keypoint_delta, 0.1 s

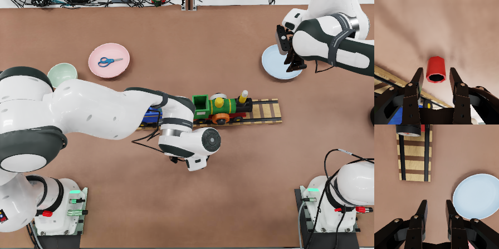R 373 792 542, 1 100 0, -11 0 99, 31. L -61 1004 282, -36 91 18, -47 -1 -88, 46. Camera 1035, -1 93 36, 100 1 0

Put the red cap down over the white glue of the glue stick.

R500500500501500495500500504 L500500500520500536482500465
